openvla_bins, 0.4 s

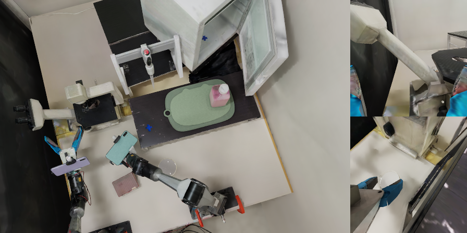R -273 184 1497, -43 -16 89, 61 -78 15, 86. L -512 68 1332, -31 -93 19, 94 -28 17, 142. Camera 1534, 0 -20 -98

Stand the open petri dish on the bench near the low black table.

129 130 136 128 128 128 216 128 128 128 128 128 128 255
